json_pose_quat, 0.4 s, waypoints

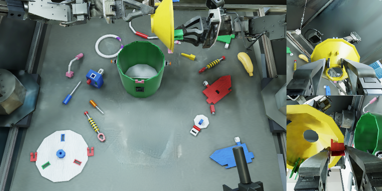R 114 -71 229, -7 100 -5, 16 -4 -99, 24. L 128 5 307, 8 -100 5, -63 -1 78, 39. Camera -374 3 836, 44 2 -90, 3 -100 -1
{"right": {"position": [0.114, -0.071, 0.229], "rotation": [0.687, -0.722, -0.081, -0.031], "gripper": 0.024}, "left": {"position": [0.128, 0.005, 0.307], "rotation": [0.675, 0.658, -0.201, 0.267], "gripper": 0.039}}

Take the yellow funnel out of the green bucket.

{"right": {"position": [0.114, -0.071, 0.228], "rotation": [0.686, -0.722, -0.080, -0.032], "gripper": 0.000}, "left": {"position": [0.127, 0.006, 0.306], "rotation": [0.676, 0.656, -0.201, 0.267], "gripper": 0.000}}
